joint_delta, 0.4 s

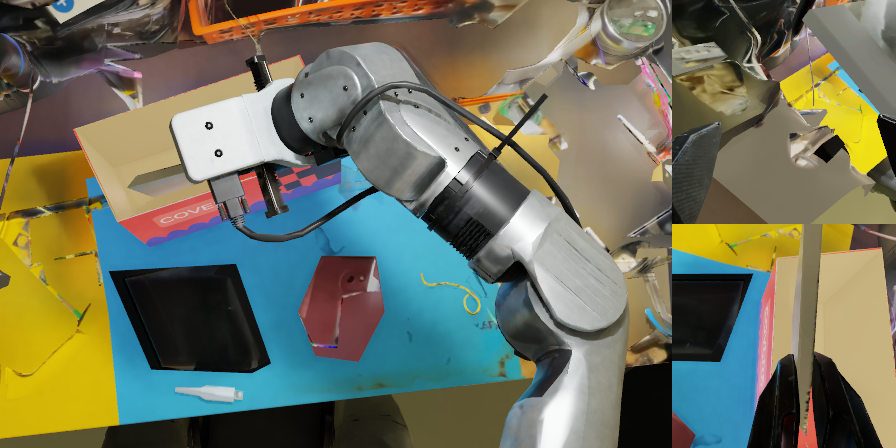R joints -77 -30 62 22 25 16 65, 307 39 118, -12 61 -78, 93 34 12, 7. L joints 57 70 89 -3 -47 42 -82, 160 354 254, 70 -40 -59, -47 -88 4, 82. Camera 134 6 846, 17 -9 -98, 0 -100 9

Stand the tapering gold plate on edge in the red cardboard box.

R506517512531483483501493
